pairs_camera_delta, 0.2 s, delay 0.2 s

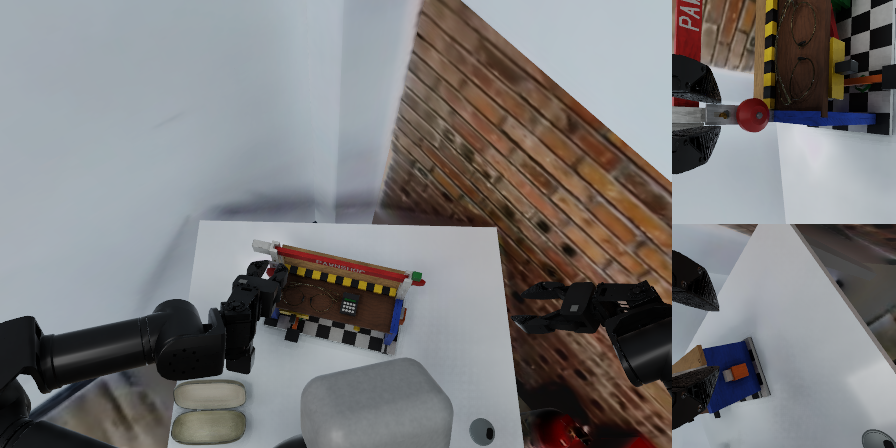R 385 174 1047, -56 13 82, -53 70 -47, 56. L -134 88 1061, 13 -33 93, -98 -19 7, 21. Camera 1248, 2 -41 -91

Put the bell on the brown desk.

R: position x=+0 y=+0 z=+0 grip=+1 | L: position x=-1 y=+0 z=-2 rotation rx=+0.6 ry=+1.0 rz=+0.6 grip=-21
